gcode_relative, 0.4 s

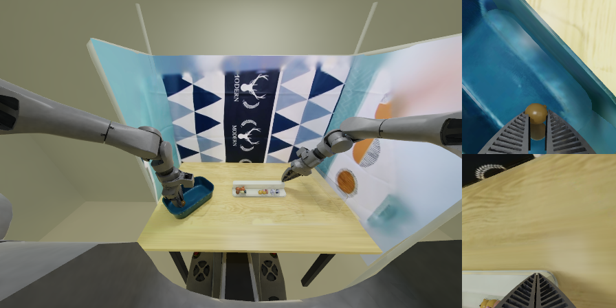R 336 -283 63, 28 39 -88, -4 -91 -41, 0. L 202 280 27, 14 1 -99, -99 -6 -14, 22. Base. Camera -239 25 578, 86 0 -51, 0 -100 0

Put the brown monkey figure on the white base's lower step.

T2 G91 G1 X-13.8 Y-4.4 Z56.9 A0.0 B0.5 C-0.2 S14.8
